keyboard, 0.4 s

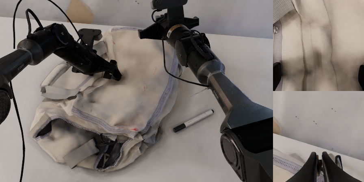R 68 540 617, -25 40 88, 96 -3 28, 8. L -97 660 517, 46 87 19, 83 -34 -45, 99. Camera 730, 0 82 57, 100 0 0

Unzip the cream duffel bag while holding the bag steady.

R> a26 f3 w5 i1 q2 x8
